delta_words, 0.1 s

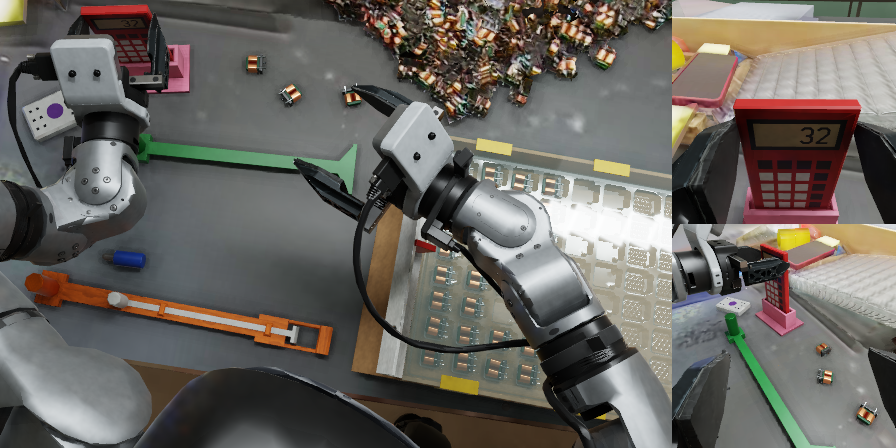R -2 578 221, -80 19 57, 58 2 81, 79. L -204 602 334, -4 11 99, 100 0 4, 62. Camera 724, 0 97 23, 100 0 0

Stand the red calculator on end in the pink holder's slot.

R right 0 open 1 L right 3 up 4 tipaway 1 cw 1 tipright 1 close 12
